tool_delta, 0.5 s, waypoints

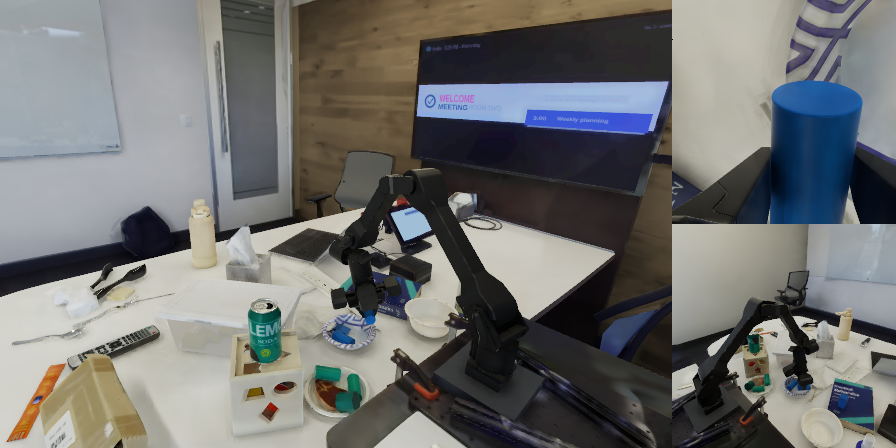R 114 559 865, 23 96 13, -97 24 -8, 25. Camera 636, 1 33 94, 100 -4 0

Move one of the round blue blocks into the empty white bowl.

R464346522489520605475
